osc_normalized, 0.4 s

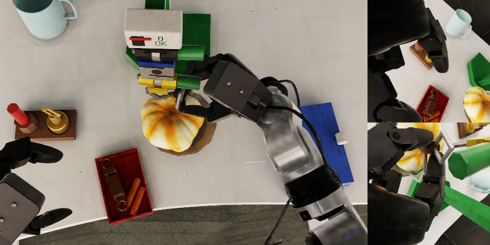R 329 8 133, -11 86 -50, 99 12 -1, 14, tips 4 73 129, 3 95 124, -44 44 62. L 226 193 181, 5 -70 -71, -100 -8 0, 62, tips 12 -44 133, 11 -116 136, -33 -36 59. Camera 65 55 777, 34 -6 -94, -18 -98 0

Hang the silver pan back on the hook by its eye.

[0.048, 0.090, -0.027, 0.033, -0.018, -0.027, 1.00, 0.000, 0.000, 0.000, 0.000, 0.000, 0.000, 0.000, 0.000, 0.000, 0.000, 0.000, 0.000, 0.000, 0.000, 0.000, -0.20, 0.000, 0.000, 0.000, 0.000, 0.000, 0.000, 0.000, 0.000, 0.000]
